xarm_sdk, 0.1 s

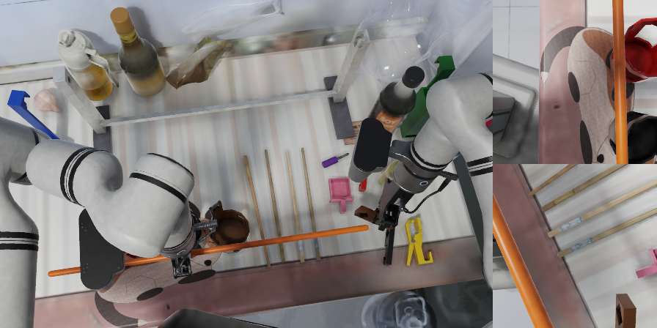R 344 -198 104, -26 4 -96, 96 -8 -27, 10. L 198 123 177, -5 4 -100, 94 35 -3, 10. Camera 137 6 892, 31 7 -95, 21 -98 0
right.set_servo_cartesian([343.5, -197.8, 103.6, -164.5, -1.1, 84.7])
right.set_gripper_position(131)
left.set_servo_cartesian([198.5, 122.9, 177.3, -178.1, -3.1, 110.4])
left.set_gripper_position(130)

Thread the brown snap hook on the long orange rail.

right.set_servo_cartesian([341.9, -197.9, 107.3, -165.4, -4.0, 105.8])
right.set_gripper_position(0)
left.set_servo_cartesian([198.5, 123.0, 177.2, -178.1, -3.1, 110.4])
left.set_gripper_position(0)
